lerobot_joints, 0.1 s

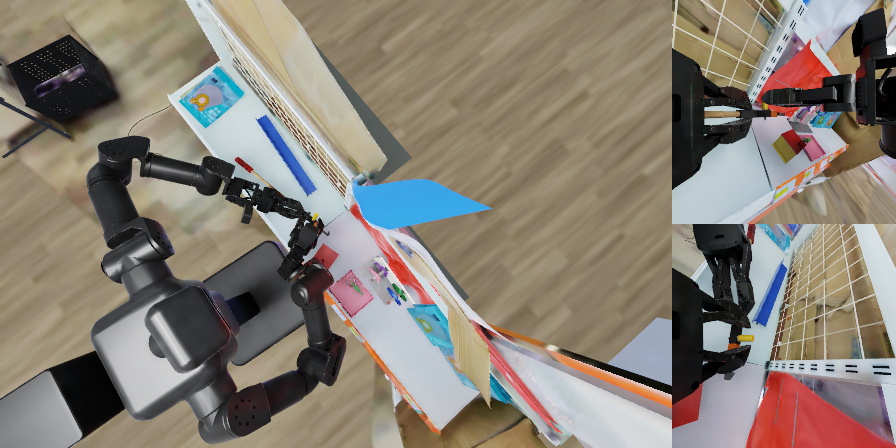R joints -38 -19 53 -115 -93 46 -66, 432 115 148, 58 45 -68, 46 -87 -19, 35. L joints 0 80 -38 -118 3 -13 3, 403 160 119, 59 -72 -35, -67 -21 -71, 16. Camera 418 -52 1194, 6 10 -99, 84 -55 0
{"right_j1.pos": -38.4, "right_j2.pos": -18.7, "right_j3.pos": 53.1, "right_j4.pos": -115.4, "right_j5.pos": -93.2, "right_j6.pos": 45.6, "right_j7.pos": -65.6, "right_grip.pos": 37, "left_j1.pos": -0.1, "left_j2.pos": 80.2, "left_j3.pos": -38.4, "left_j4.pos": -117.8, "left_j5.pos": 2.6, "left_j6.pos": -13.3, "left_j7.pos": 2.8, "left_grip.pos": 17}

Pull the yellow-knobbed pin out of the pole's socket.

{"right_j1.pos": -39.5, "right_j2.pos": -18.8, "right_j3.pos": 54.5, "right_j4.pos": -114.1, "right_j5.pos": -92.5, "right_j6.pos": 44.6, "right_j7.pos": -64.7, "right_grip.pos": 36, "left_j1.pos": -0.1, "left_j2.pos": 80.2, "left_j3.pos": -38.4, "left_j4.pos": -117.8, "left_j5.pos": 2.6, "left_j6.pos": -13.3, "left_j7.pos": 2.8, "left_grip.pos": 0}
